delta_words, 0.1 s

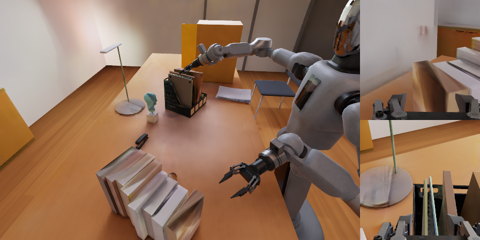R 14 490 1239, -68 59 44, 55 -1 84, 43. L 164 574 367, -86 24 -45, -46 0 89, 63. Camera 842, 0 60 80, 100 0 0

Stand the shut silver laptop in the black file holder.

R right 24 up 16 near 19 tipaway 0 open 6 L right 0 open 1
